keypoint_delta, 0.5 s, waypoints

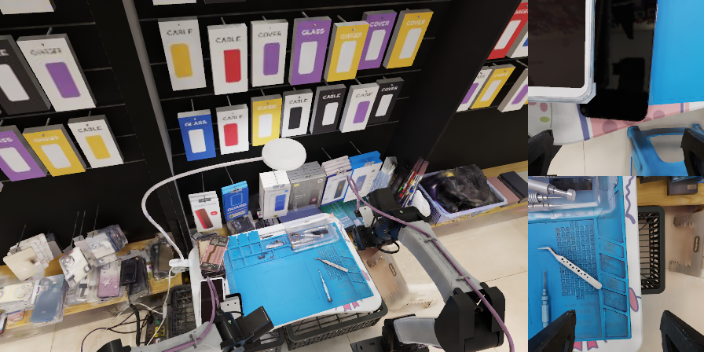R 316 832 489, -8 94 32, 98 1 21, 54. L -86 933 243, -7 95 32, 98 0 21, 85. Camera 1000, 0 74 68, 100 0 0

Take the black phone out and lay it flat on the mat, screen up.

R500500500504500501496500499 L489553513514502488505508489
